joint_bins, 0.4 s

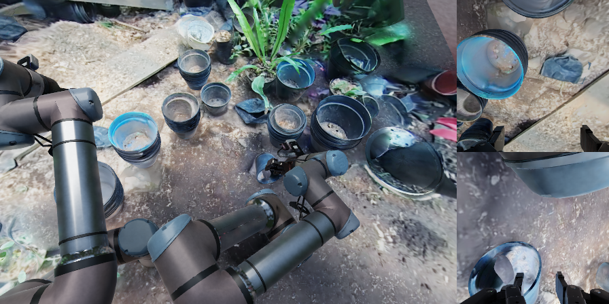R joints 35 -137 146 -84 -60 -45, 285 -193 158, 29 46 -84, 14 85 51, 41. L joints 108 -115 107 -109 -99 16, 369 468 443, 48 -1 -88, -1 100 -2, 87. Camera -131 -17 1088, 46 0 -89, 3 -100 2

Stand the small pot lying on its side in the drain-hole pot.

140 134 137 107 131 141 117 128 128 128 128 128 128 254
